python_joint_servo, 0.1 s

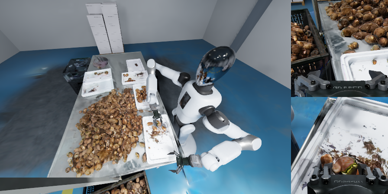R joints -147 -47 81 120 55 -17 -27, 262 3 110, -18 58 -80, 96 27 -1, 53. L joints 128 -72 -73 -137 -28 31 30, 305 331 142, 79 -22 -57, -26 -96 2, 102. Camera 501 427 1052, -14 -66 -74, -98 21 0
right.servo_j([-2.563, -0.827, 1.417, 2.100, 0.955, -0.298, -0.464])
right.gripper.move(0.053)
left.servo_j([2.234, -1.260, -1.274, -2.389, -0.491, 0.542, 0.528])
left.gripper.move(0.102)

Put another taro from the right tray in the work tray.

right.servo_j([-2.625, -1.047, 1.496, 1.953, 0.967, -0.267, -0.510])
right.gripper.move(0.011)
